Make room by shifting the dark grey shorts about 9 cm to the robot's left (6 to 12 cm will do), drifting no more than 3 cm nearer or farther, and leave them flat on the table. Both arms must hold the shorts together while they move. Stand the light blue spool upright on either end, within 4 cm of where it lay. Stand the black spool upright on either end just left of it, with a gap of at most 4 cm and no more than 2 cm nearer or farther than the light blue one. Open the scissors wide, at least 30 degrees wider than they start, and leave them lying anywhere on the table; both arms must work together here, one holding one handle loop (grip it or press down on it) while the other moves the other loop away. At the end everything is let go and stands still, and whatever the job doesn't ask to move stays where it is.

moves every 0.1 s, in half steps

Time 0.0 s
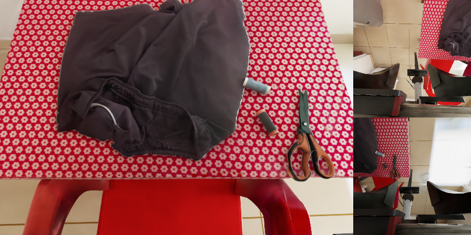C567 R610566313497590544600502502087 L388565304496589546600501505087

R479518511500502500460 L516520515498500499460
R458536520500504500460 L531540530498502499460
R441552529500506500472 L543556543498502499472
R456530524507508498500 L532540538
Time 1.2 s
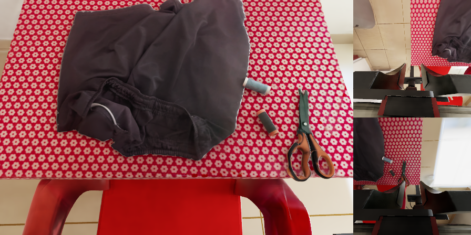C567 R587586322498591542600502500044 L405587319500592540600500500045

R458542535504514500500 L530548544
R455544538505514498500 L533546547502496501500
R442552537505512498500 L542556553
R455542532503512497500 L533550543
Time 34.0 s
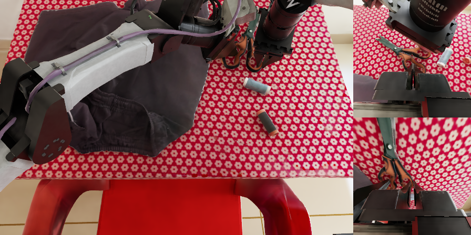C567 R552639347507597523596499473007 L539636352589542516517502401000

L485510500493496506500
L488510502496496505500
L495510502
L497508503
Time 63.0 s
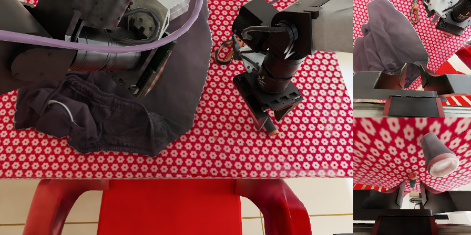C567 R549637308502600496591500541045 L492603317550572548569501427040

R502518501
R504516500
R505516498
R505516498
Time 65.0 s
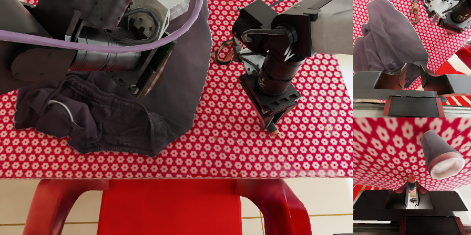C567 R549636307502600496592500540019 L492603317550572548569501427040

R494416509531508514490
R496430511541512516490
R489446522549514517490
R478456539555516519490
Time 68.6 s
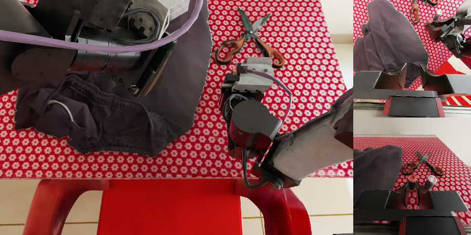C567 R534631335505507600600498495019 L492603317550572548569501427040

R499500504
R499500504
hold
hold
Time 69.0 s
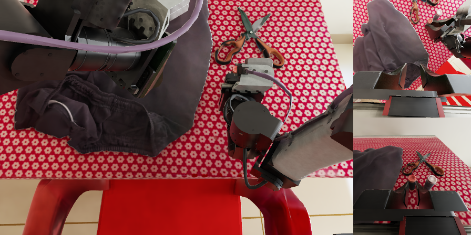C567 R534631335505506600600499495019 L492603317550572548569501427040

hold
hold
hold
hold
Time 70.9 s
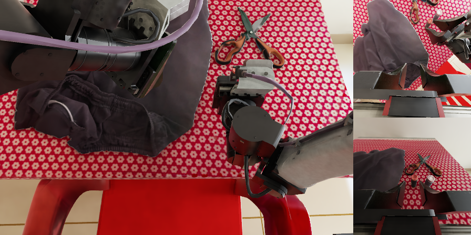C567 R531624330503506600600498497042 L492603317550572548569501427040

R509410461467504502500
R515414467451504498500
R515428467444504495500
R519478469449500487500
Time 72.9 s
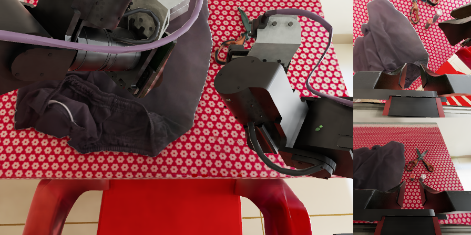C567 R533608323505534594600497496042 L492603317550572548569501427040

hold
hold
hold
hold
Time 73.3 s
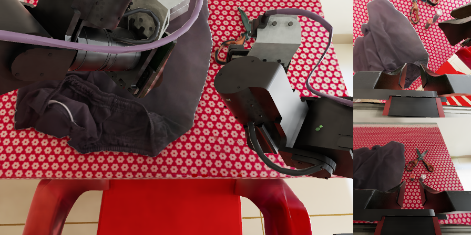C567 R533608323505534594600498496042 L492603317550572548569501427040

done
